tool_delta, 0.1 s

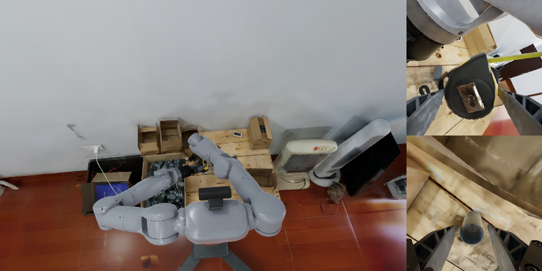R -45 1421 575, 0 100 1, 74 0 67, 40. L -21 1261 456, 79 43 43, 58 -76 -30, 72. Camera 1461, -1 88 47, 100 1 0

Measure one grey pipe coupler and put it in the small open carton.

R499500500501499500476 L500500500500500500486
